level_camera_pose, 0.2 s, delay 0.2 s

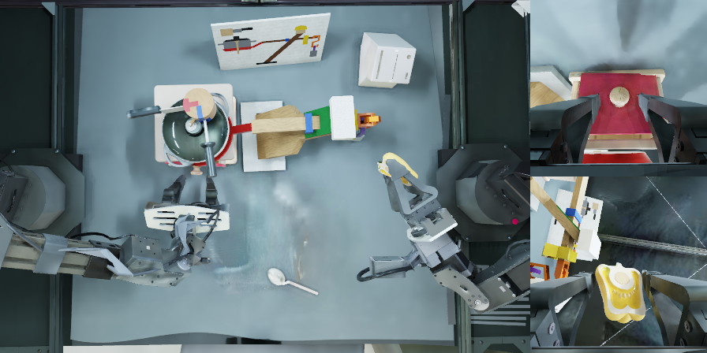R 198 591 42, -56 11 82, -17 -99 2, 48. L -128 784 28, 0 76 64, -100 -1 2, 41. Camera 848, 1 100 5, 100 -1 0
R550648260444511582483401502048 L468696257500576564400499502041

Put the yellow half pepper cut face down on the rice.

R546646262452503588463409483005 L468696257500576564400499502042
